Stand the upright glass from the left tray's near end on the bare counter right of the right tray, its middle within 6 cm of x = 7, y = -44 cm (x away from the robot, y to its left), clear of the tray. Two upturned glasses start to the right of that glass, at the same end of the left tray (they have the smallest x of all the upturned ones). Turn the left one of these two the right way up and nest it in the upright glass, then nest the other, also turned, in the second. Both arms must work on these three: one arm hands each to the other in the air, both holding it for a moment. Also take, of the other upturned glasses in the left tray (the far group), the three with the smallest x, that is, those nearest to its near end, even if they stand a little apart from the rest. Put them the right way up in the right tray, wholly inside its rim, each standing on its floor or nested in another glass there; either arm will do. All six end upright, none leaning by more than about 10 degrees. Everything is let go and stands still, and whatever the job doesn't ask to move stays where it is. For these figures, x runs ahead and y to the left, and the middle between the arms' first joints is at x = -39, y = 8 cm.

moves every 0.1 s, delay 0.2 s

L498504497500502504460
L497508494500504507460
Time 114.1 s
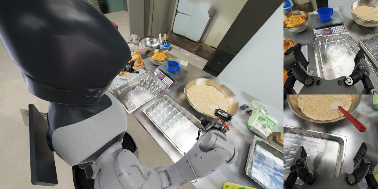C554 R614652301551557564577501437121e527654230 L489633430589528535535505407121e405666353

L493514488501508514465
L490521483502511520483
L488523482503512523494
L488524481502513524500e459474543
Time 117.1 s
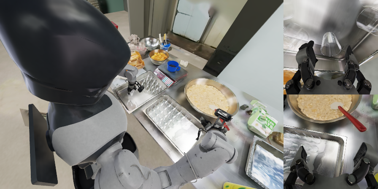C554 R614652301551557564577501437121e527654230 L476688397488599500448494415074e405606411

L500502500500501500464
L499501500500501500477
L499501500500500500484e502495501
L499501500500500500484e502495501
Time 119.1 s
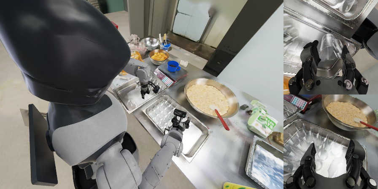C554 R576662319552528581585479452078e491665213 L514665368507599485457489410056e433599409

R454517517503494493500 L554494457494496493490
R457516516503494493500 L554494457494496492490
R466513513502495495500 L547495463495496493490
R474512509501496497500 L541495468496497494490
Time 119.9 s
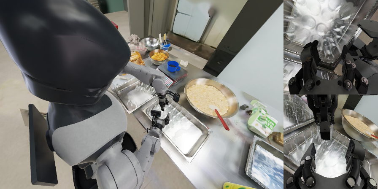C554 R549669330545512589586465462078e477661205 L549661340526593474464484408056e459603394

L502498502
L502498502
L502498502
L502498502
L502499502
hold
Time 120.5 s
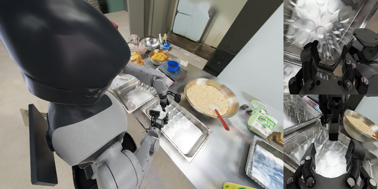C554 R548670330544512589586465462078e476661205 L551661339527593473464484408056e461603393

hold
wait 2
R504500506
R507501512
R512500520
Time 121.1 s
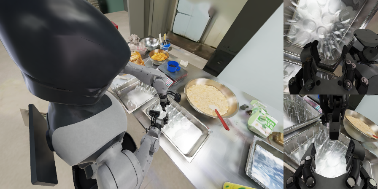C554 R548670330544512589586465462078e477662206 L551661339527593474464484408056e461602393

R514500524
R513499523
R512499521
R508499514
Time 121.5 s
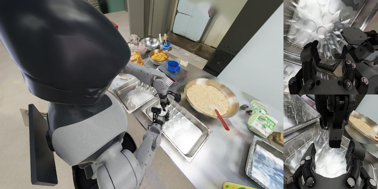C554 R552672338544513589586465463078e480665213 L551661340527593474464484408056e461602393

R505498508
R502498504
R501498502
R501499501501500499460
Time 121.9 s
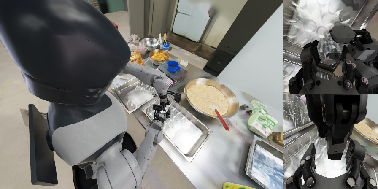C554 R554672342544512589586465462078e483667218 L551661340527593474464484408056e461602393

R501499501501500499460
R501499501500500500471
R500498501500500500485
R500499501500500500485
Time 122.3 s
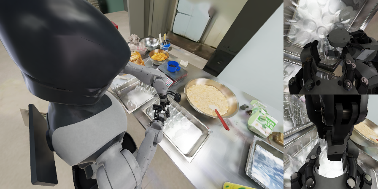C554 R555672343544512589586465462052e483668218 L551661340527593474464484408056e461602393

R500499501500500500485
hold
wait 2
L499500499500500501514
L499500499500500501512
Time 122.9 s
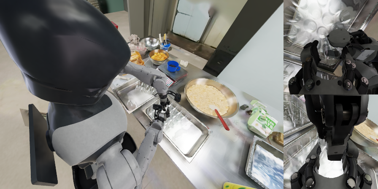C554 R555672343544512589586465462052e483668218 L551661340527593474464485408056e461602392

L500500499500500500508
hold
L498494504
L496487506
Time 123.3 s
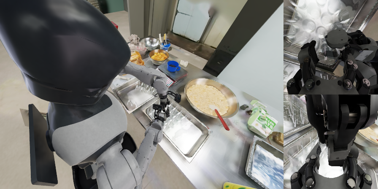C554 R554672343544512589586465462052e483668219 L551661339527593474464484408066e461602393

L487476512501500501500
L478470516
R506501491501502501490 L465488520504501503500
R512502483502503501490 L454509521507502505500
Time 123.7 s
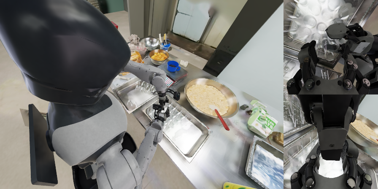C554 R554672343544512589586465462052e483668218 L547655342525593474464485408066e457599395

R525505465502505503490 L449521521508502507500
R534508452503508505490 L449521521508502507500
R539509444503509504490 L450520521508502506500
R539510443502509504490 L449520521508503506500
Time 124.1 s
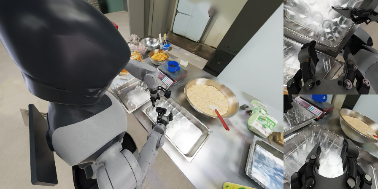C554 R562672334548510587585470456052e482666214 L529658349518597482463490408066e447597403

R541511442502509505490 L449520521507503507500
R540509443503509505490 L449520521507502507500
R540510442502509505490 L449520521508502507500e474490509
R540509442502509505490 L448520520508502507500e475489507
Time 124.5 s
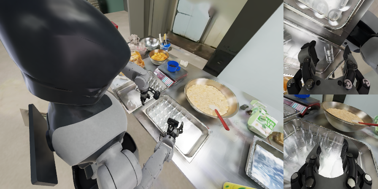C554 R578674312558508581580479444052e481662206 L509666356509599492459496409066e436596408

R541509442503510504490 L451519520508502506500
R540508443503510504490 L452519519507502506500
R540509443503509505490 L460516516505501505500
R540507442503509505490 L468512513504501504500
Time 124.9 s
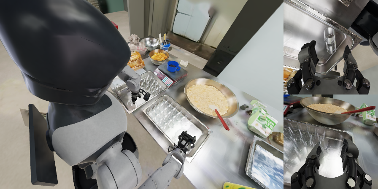C554 R594677290567509573574488434052e481659202 L489675364500600503456503410066e426593411

R541506442503509505490 L478508509503501503500e493490501
R541505444503509504490 L484506505502500503500e498488500
R536505451503508503490 L493502504
R530504459502507503490 L497501501
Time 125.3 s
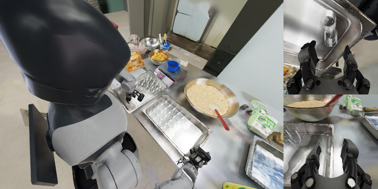C554 R609681267575511565566497425052e484658200 L477679368494599508455505411066e419592412

R521502471501505502490
R515500480501503501490 Le504490499
R508500490 Le504490499
R504499496
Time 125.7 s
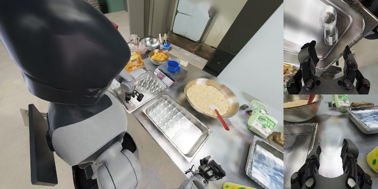C554 R619683253580512559559502420052e489658200 L476680368493599509455505411066e419591412

R501499499
hold
hold
hold
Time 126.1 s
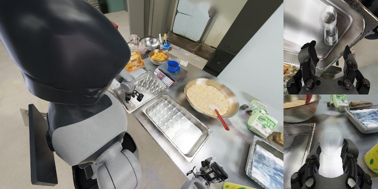C554 R621683252580512559559502419052e490657200 L476680368493599509455505411066e420589412

hold
hold
hold
hold
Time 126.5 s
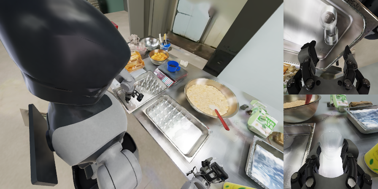C554 R621683252580512559559502419052e490657200 L476680368493599509455505411066e420589412

R500510500 L500509500
R500520500 L499518500
R499535501 L497522501
R499544501 L497522501
R499544501 L498521502
R499539502 L498520502
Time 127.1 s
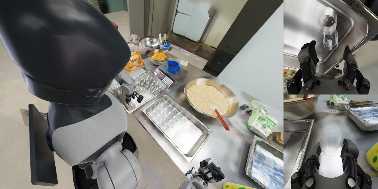C554 R621691251580511559559502419052e492658202 L476686368494599509455505411066e422591411

R500525502 L498516502
R499516502 L498512501
R500506502500500501521 L499506501500500500463
R499504502500500501521 L500502501500500500463
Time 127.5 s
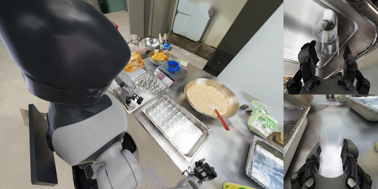C554 R621704251580512558559502419052e494660205 L475693368494599509455505411066e424594411

R499501502500500500516 L501501501501500500476
R499501502 L500501501501500500485
R499501502 L500501501500500500485
R499501502 L499501502500500500485
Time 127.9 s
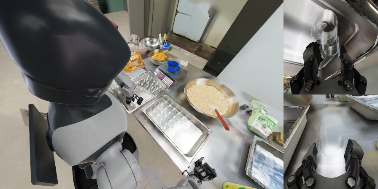C554 R621705251580512558559502419072e494660206 L475694368494599509455506411045e424595411

R499501502
hold
hold
hold
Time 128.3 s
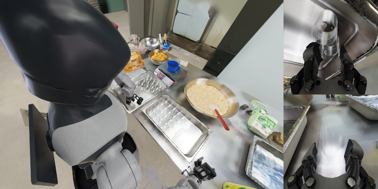C554 R621705251580512558559502419072e494661206 L475694368494599509454505411045e424594411

hold
R500490500 L500493500
R500480500 L500485500
R500458499 L503468497
R500443498 L505454496
R490445511502494507500 L516452492496501495490
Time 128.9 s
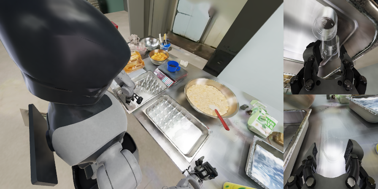C554 R621700252580513558559503419072e493660204 L474690368493599510455505411045e423593411

R478459524504488515500 L524456489492502491490
R472475531505485518500 L533471486488503486490
R471486533505485520500 L539484482484504483490
R471492533505485521500 L539492481482503484490
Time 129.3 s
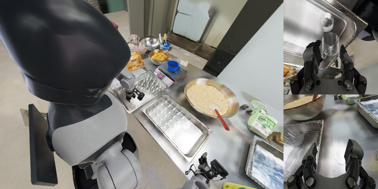C554 R614682259571522567565517426072e491656199 L481673365501600501453501412045e417587412

R472491533505484521500 L539493483482502484490
R472492534505484521500 L538493483483503484490
R473491534505485520500 L538493483483503484490
R473492534505485521500 L539494483482503483490e500520501
